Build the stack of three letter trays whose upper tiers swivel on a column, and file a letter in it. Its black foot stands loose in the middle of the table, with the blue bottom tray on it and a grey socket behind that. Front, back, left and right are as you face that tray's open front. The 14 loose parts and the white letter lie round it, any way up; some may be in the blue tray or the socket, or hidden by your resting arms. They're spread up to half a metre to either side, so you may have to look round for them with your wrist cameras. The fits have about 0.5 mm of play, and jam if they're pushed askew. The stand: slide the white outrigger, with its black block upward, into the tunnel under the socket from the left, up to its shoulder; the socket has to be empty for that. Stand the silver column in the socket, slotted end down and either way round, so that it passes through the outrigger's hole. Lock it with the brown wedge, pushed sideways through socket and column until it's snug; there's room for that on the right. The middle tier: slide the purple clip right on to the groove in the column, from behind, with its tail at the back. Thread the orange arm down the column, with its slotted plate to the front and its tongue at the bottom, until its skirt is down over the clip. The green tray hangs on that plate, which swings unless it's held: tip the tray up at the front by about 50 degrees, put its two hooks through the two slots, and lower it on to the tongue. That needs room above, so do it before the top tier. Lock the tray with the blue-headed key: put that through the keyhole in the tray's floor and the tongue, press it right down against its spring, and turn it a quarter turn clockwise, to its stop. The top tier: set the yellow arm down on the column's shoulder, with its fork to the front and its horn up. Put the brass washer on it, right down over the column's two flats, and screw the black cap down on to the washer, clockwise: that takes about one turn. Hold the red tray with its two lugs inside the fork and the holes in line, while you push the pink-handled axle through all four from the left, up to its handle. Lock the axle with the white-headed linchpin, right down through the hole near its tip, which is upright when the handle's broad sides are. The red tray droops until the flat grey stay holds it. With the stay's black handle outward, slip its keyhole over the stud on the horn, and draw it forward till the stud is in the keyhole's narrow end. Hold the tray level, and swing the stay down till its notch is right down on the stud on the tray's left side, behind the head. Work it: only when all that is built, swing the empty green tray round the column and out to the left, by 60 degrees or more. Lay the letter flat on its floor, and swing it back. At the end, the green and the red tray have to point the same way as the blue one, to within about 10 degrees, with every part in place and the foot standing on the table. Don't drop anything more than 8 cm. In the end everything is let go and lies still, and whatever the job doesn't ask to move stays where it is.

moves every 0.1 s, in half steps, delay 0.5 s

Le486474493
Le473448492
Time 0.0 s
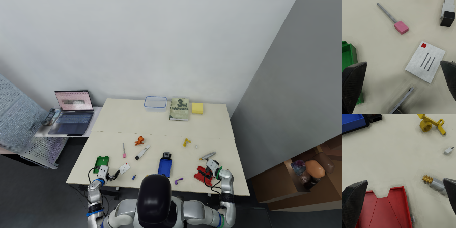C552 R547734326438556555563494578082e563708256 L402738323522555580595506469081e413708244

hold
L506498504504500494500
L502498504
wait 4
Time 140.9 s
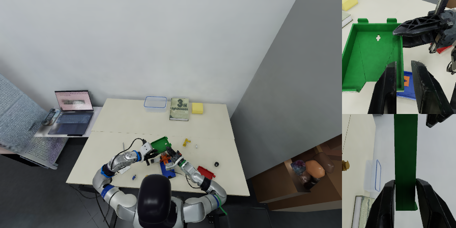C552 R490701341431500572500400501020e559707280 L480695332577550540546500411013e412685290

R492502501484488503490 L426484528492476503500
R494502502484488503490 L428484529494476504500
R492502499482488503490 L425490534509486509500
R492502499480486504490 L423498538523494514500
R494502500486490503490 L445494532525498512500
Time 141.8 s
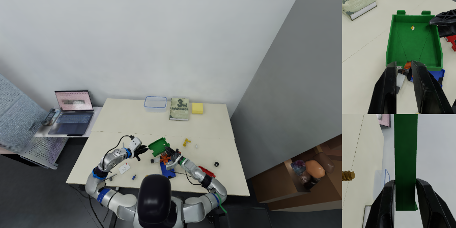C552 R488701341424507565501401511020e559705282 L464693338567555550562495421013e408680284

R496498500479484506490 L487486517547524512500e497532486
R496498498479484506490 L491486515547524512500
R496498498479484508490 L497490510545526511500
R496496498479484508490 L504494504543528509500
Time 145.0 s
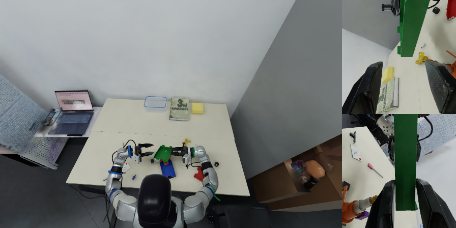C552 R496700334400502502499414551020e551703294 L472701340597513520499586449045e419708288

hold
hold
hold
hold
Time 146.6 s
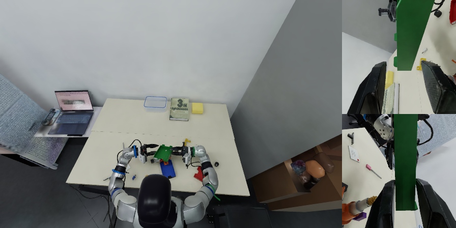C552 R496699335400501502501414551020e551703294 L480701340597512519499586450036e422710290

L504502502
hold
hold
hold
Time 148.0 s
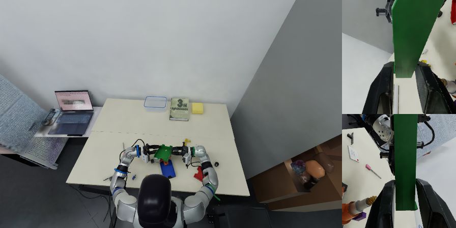C552 R496699335400500502501414551020e551703294 L483702341597513519499586449020e424710291

hold
R498500500500500500514
R498500500500500500513
R498500500500500500511
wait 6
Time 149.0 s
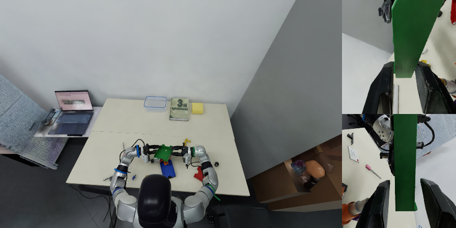C552 R496699335400500502501414550031e551703294 L483702341597513519499586450020e424710291

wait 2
R520500500
R538500499
R554496500496504504500
R558496500490506505500
R548502498477510506500
R538504499465512507500
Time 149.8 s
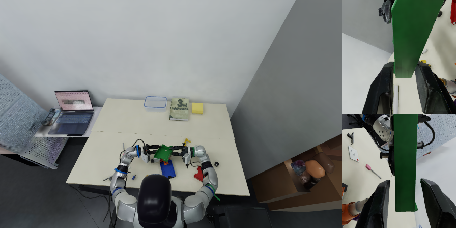C552 R496699334400501502500414550031e551703294 L483702341597513519499586450020e424710291

R526516496460512505529 L501494492504498496490
R518522495458510505529 L503488482507496492490
R514530497458510503517 L507496460505484486490
R512530497456512501500 L508504446503474482490
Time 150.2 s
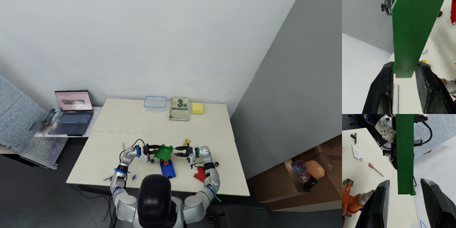C552 R503700334400500503501416554031e553703292 L483702341597513519499586450020e424710291

R508530499456512497500 L508522444495468486490
R508530497456510495500 L508532452489466489490
R506532496456510495500 L505546460480466496490
R506534496454510495500 L505554464478468500490
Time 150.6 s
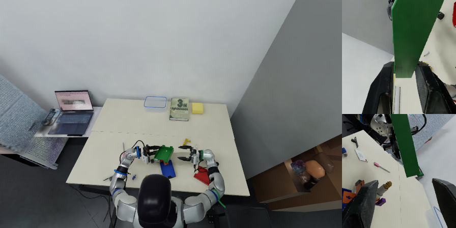C552 R508703333400500510507430571059e558702287 L484702339597509521503587450020e423712288

R504536496454510495500 L502558468474472504490
R504540496456512495500 L504562470469474506490
R506544496456512493500 L502564474467476510490
R506542496458512493500 L504562476469478512490
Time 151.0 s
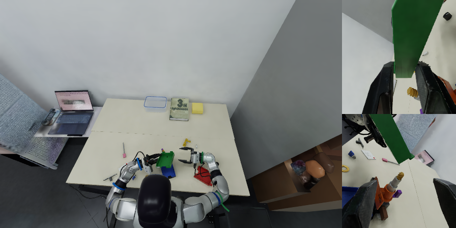C552 R509708332401506515510449586060e561700282 L485708329592503538520582446020e420718273

R504530498470508496500 L503544482477486508490
R504524498476508496500 L501538490481492511490
R504522498478506496500 L498536496481496511490
R504520498478506496500 L498538498481496513490
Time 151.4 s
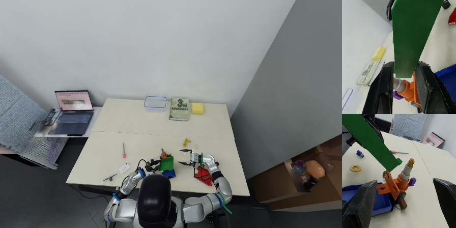C552 R510714332403515518513472595060e563698280 L485718324584512553529572437020e421721261

R506516498482506499500 L500534498483496511490
R506510500490504499500 L502522494489498507490e510508497
R506506500494504500500 L500518496492502505490
R506506500494504500500 L500514500493502508490
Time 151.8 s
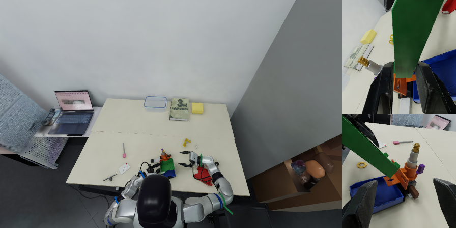C552 R510719331404521519517488598060e564697279 L485725323578524558532564430020e422722258

R506504500494504500500 L496518506493502510490
R506504500 L496520506491502509490
R506504500 L496522502491502509490
R506502500 L498516498494502506490
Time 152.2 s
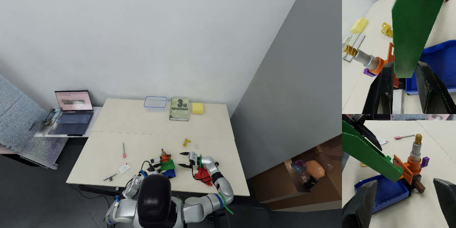C552 R510722331405524519518496598060e564696279 L484729324575533557530560426020e423722259

R506502500 L500512494
R506502502 L503508492
R506502502 L503506492
R506500502 L503504492
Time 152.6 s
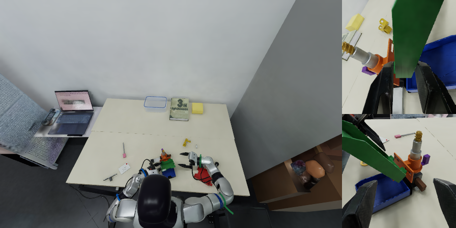C552 R510722331405525519519499598060e564696279 L484731326574537555527559424020e423723261

R502500500 L503504492
L503504492
L502502494
hold
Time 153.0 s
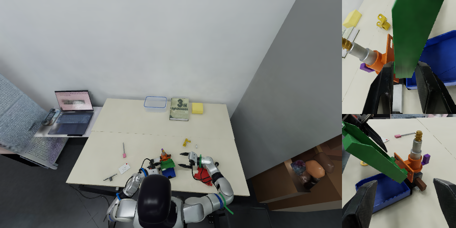C552 R510722331405525519519499598060e564696279 L483732326574539555527558423020e423723262

hold
hold
hold
L498502506
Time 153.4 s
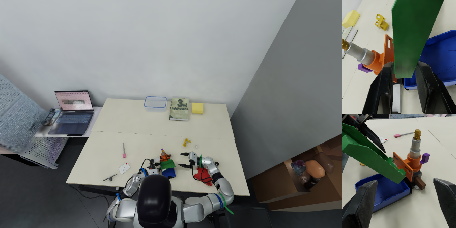C552 R510723331405525520520500598060e564696279 L483733326574540554526557422020e423723262

L495506510500500502490
L493508516
L493506514
L495502510
L498498506
L498498504
L498498504
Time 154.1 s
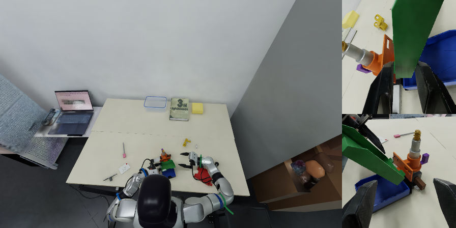C552 R510723331405525520520499598060e564696279 L483733326574540554525558422020e423723262

L498498504
L498498504
hold
hold
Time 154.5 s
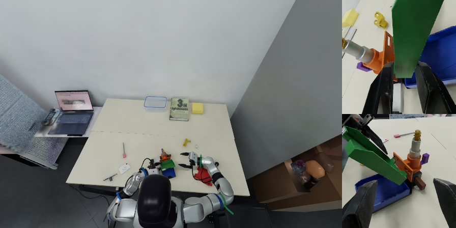C552 R510723331405525519520499598060e564696279 L483734327574541554525558422020e423723263

hold
hold
L500500504
L497500508
L497500508
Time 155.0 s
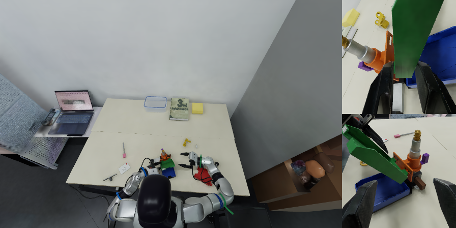C552 R510723331405525520520499598060e564696279 L483733327574541554525558422020e423722263

L497498508
L498496506
L498496506
L498498504
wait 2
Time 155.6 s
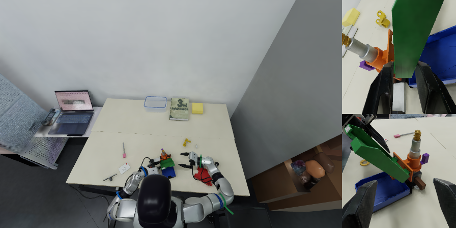C552 R510723331405525520520499598060e564696279 L482734328574541554525558422020e423722264

hold
L500502500516500505490
L500504498527500510490
L502508496537502515490
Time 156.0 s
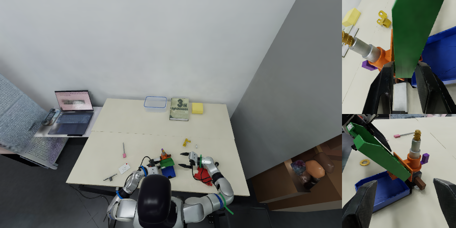C552 R510723331405525520520499598060e564696279 L482733329574541554525558422020e423722265

L502508496539502515490
L504508496541502513490
L502510496541502513490
L504510496541502513490
L502510494541502515490
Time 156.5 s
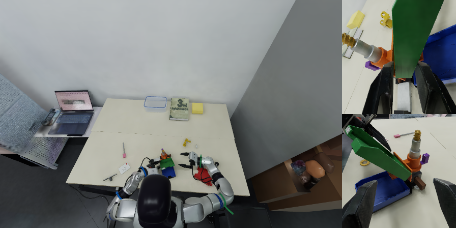C552 R510723331405525520520499598060e564696279 L482733329573537557524565428020e422722263

L502512494539502515490
L502514494539502513490
L504512494525502510490
L504508494512500505490
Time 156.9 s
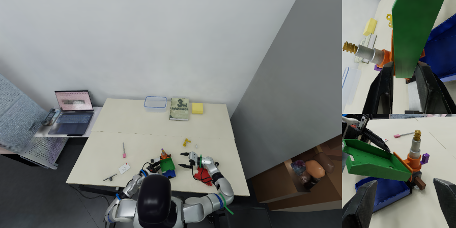C552 R510723331405525520520499598060e564696279 L482734329571528565517582445020e422722260

L504502494
L502502496
L502502496
L502502496
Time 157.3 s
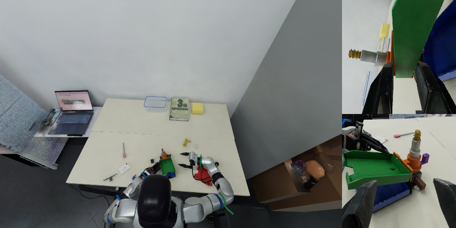C552 R510723331405525520520499598060e564696279 L482736329569518570510593465020e422721259

L502502496
hold
hold
hold
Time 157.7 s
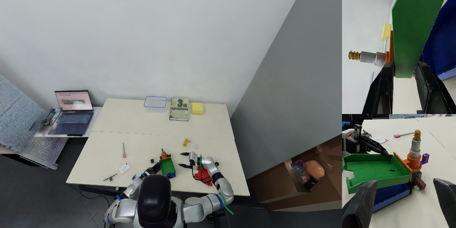C552 R510723331405525520520499598060e564696279 L482736329569517571509595469020e422722259

hold
L500504500514500505490
L500506502527500508490
L498508502535502513490
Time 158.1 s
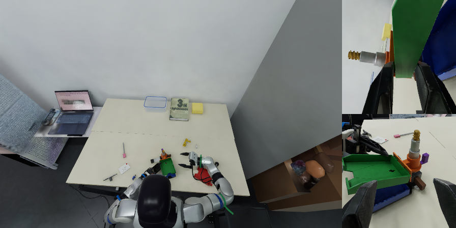C552 R510723331405525520520499598060e564696279 L482737329569517571509595469020e422722258

L498510502537502513490
L498510502539502513490
L500510502541502513490
L500508500527502510490
L500504500512502505490
hold
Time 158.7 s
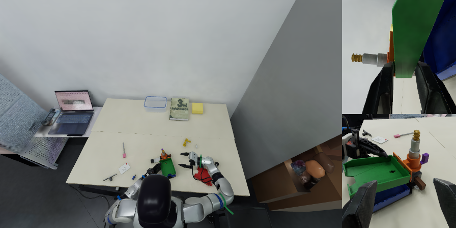C552 R510723331405525520520499598060e564696279 L482737329568509573505598483020e423722258

hold
hold
L502502500500502502514
L500502500500502500513
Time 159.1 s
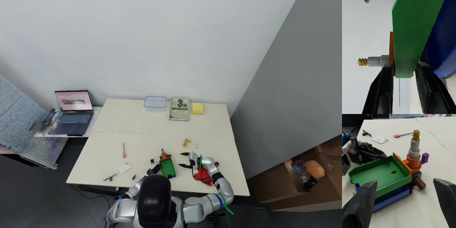C552 R510723331405525520520499598060e564696279 L481739329568499573498600503020e424723259

L500502500500500500511
L496500502
hold
hold
hold
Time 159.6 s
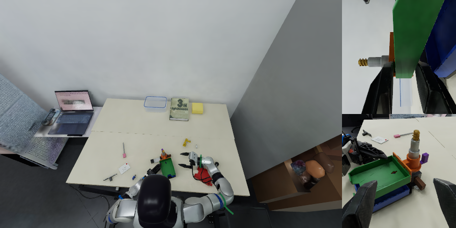C552 R510723331405525520520499598060e564696279 L482739329569499572498600503025e424723259

hold
hold
hold
hold
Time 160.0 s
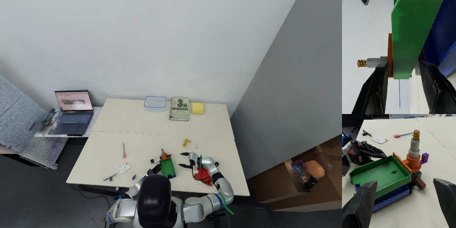C552 R510723331405525520520499598060e564696279 L482739329569500572498600503031e423723259

L487500487
L474500472
L465496465498500498500
L464488467498498496500
L464472471487494487500
L462456477478488476500
L461444483472484470500
L461440485470484470500
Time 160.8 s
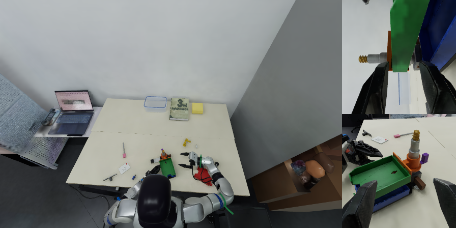C552 R510723331405525520520499598060e564696279 L479740326569500573497600502031e422721256

L459444485470482470500
L459448485470482470500
L459460487470482468500
L459468487470484468500
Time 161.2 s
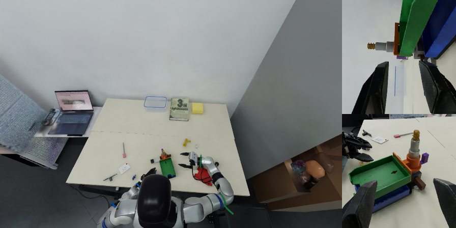C552 R510723331405525520520499598060e564696279 L472735320565502576505600494031e417716249

L459478485468484468500
L461484483468484468500
L461490483470484468500
L459494483470482470500
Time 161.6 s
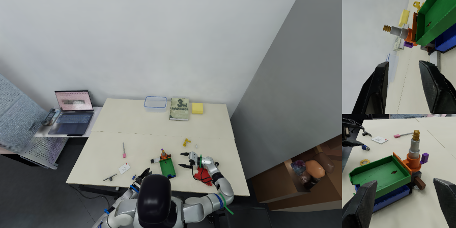C552 R510723331405525520520499598060e564696279 L465727317557505582523595478031e414708242

L459498483470482470500
L461500483470484468500
L461504483470484468500
L459510483470484468500
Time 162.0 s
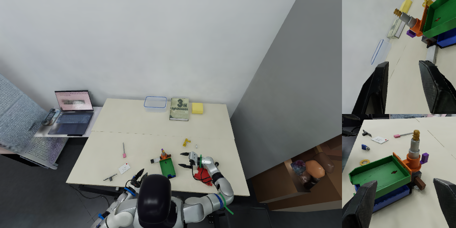C552 R510723331405525520520499598060e564696279 L458724314550511586543583464031e413700236

L455518483470482470500
L455520483470482470500
L455530481468482470500
L455536481468482470500
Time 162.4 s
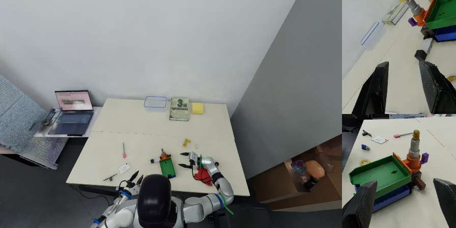C552 R510723331405525520520499598060e564696279 L451724310543519588561567456031e413693232

L455550481468482470500
L455556479468482470500
L469544484478486478500
L471540484481488483500
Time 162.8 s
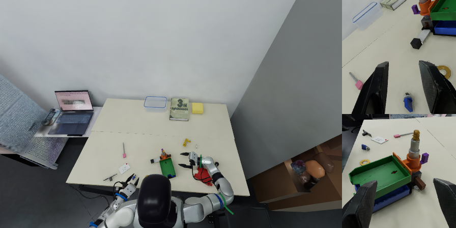C552 R510723331405525520520499598060e564696279 L444726307538528588575546453031e413688230

L475538486483490485500
L473540484481490485500
L477534484483490487500
L483524489489492491500
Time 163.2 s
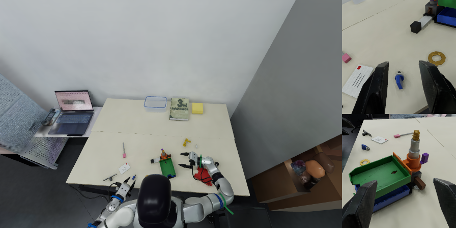C552 R510723331405525520520499598060e564696279 L438734304535536586586524455031e413687230

L485520491490494493500
L485520491490494493500
L483520489490494493500
L485520489490494493500
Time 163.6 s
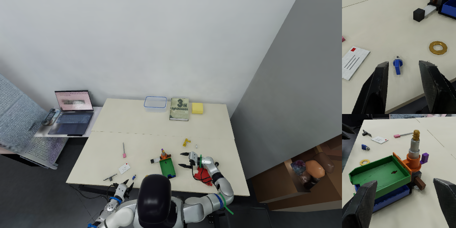C552 R510723331405525520520499598060e564696279 L434739303534541585590512458031e413689230

L485520489490494493500
L485520491490494493500
L487516491492496497500
L490510493494496500500
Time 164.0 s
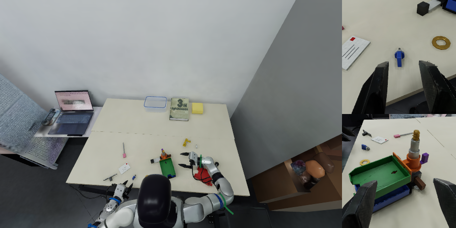C552 R510723331405525520520499598060e564696279 L433742302533543584591507460031e413689230

L492508493
L492506493
L494506494
L492506493
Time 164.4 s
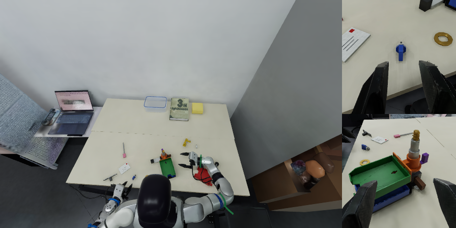C552 R510723331405525520520499598060e564696279 L431744301534544583592502462031e413690230

L494504496
L496504496
L498500498
hold
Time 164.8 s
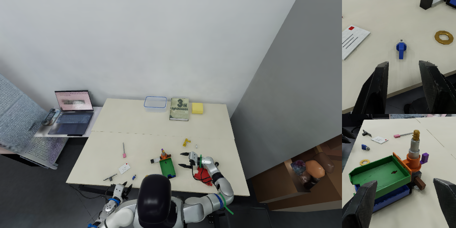C552 R510723331405525520520499598060e564696279 L431745301533545583593501462031e413690231

hold
hold
hold
L505506516500504500490
